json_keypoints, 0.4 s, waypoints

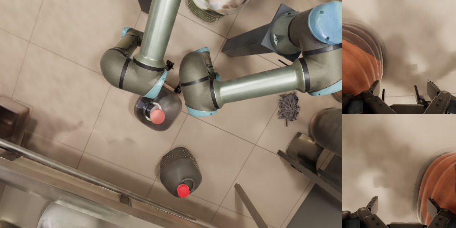R -361 -66 101, -9 22 -97, -99 7 10, 87. L -345 15 166, -6 -42 -90, 99 -12 -2, 86. Camera -314 85 1531, -18 -14 -97, 43 -90 5
{"right": {"points": [-350.1, -92.6, 217.9, -307.5, -70.1, 95.6, -413.7, -62.8, 106.9]}, "left": {"points": [-336.9, 66.1, 274.6, -291.8, 9.2, 165.2, -397.4, 21.5, 167.0]}}

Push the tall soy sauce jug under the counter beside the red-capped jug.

{"right": {"points": [-362.8, -88.6, 229.2, -321.9, -65.7, 106.3, -428.4, -57.9, 119.4]}, "left": {"points": [-353.3, 66.8, 283.1, -310.9, 9.7, 172.7, -417.1, 22.3, 177.2]}}
